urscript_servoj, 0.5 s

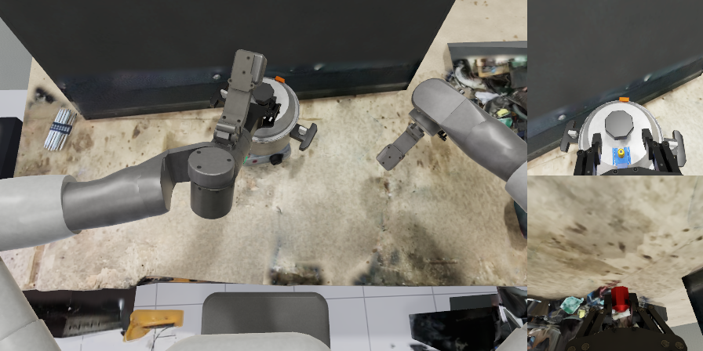R joints 106 45 -127 -80 -16 1 64, 551 -390 68, 33 -38 -87, 76 65 0, 20. L joints -104 35 96 -115 -130 11 65, 514 11 251, 82 -24 -51, -29 -96 -1, 50. Camera 146 0 849, 34 0 -94, 0 -100 0
servoj([1.8542, 0.7931, -2.2087, -1.3965, -0.2825, 0.0117, 1.1183]) # right
rq_move(184) # right
servoj([-1.8188, 0.6034, 1.6696, -2.0046, -2.2630, 0.1971, 1.1316]) # left
rq_move(81) # left

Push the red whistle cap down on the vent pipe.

rq_move(255) # right
servoj([-1.8457, 0.6918, 1.7346, -1.9890, -2.1571, 0.2222, 0.9443]) # left
rq_move(82) # left
